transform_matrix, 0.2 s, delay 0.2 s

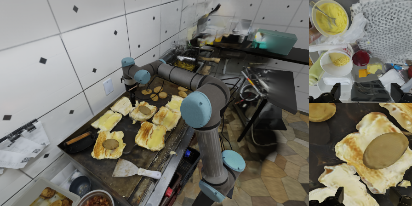R 681 -560 243, 0 0 -100, -71 70 0, 82. L 377 575 431, 51 0 -86, -3 100 -1, 87. Camera 147 8 904, 40 -64 -65, -85 -53 1
right matrix: -0.700 -0.714 0.001 0.681 -0.714 0.700 -0.004 -0.560 0.002 -0.004 -1.000 0.243; gripper: 0.082
left matrix: -0.862 -0.026 0.506 0.377 -0.028 1.000 0.003 0.575 -0.506 -0.012 -0.862 0.431; gripper: 0.087

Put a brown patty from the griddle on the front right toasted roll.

right matrix: -0.554 -0.832 -0.002 0.718 -0.832 0.554 -0.004 -0.722 0.004 0.000 -1.000 0.244
